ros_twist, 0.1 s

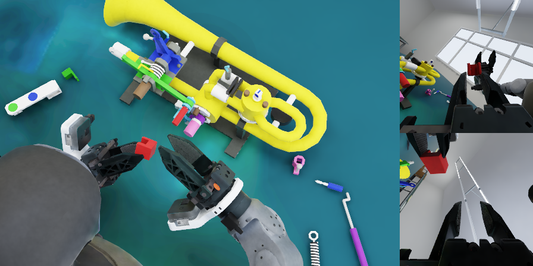R 205 -45 289, 27 90 33, -74 -2 67, 33. L 202 9 213, 42 -75 52, -79 -2 61, 23. Camera 6 -175 949, 33 14 -93, 40 -92 0

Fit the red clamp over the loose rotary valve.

right_twist: {linear: {x: 0.000, y: 0.000, z: 0.000}, angular: {x: 0.00, y: 0.00, z: 0.00}}
right_gripper: {position: 0.032}
left_twist: {linear: {x: 0.000, y: 0.000, z: 0.000}, angular: {x: 0.00, y: 0.00, z: 0.00}}
left_gripper: {position: 0.006}
